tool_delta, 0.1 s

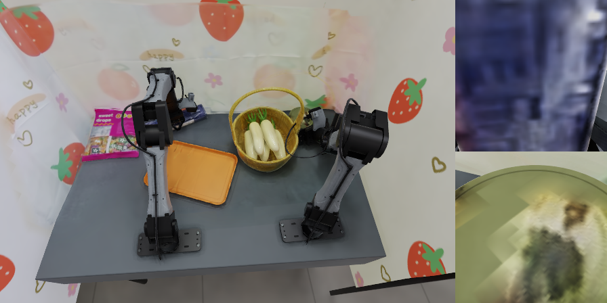R 295 827 632, -38 51 77, 90 2 43, 95. L -239 828 672, -2 100 -1, 42 0 -91, 70. Camera 841, -2 85 53, 100 2 0

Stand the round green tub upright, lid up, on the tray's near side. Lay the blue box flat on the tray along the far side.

R499506503498499500488 L501494499503501500493
